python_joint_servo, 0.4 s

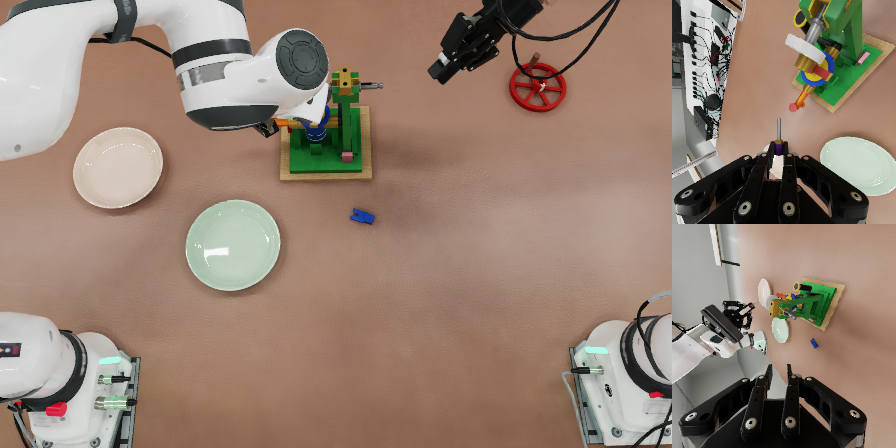R joints 11 8 8 -112 52 100 -22, 438 -157 331, -41 68 -60, 18 -59 -79, 27. L joints 0 9 -54 -118 43 111 -18, 434 183 251, 36 37 -86, -73 -46 -51, 18. Camera -66 13 1039, 33 1 -94, -2 -100 -2
right.servo_j([0.198, 0.140, 0.141, -1.948, 0.899, 1.741, -0.379])
right.gripper.move(0.027)
left.servo_j([-0.005, 0.163, -0.936, -2.067, 0.743, 1.946, -0.319])
left.gripper.move(0.018)

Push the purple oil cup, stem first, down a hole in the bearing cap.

left.servo_j([-0.149, 0.268, -0.958, -1.954, 1.078, 1.809, 0.079])
left.gripper.move(0.000)
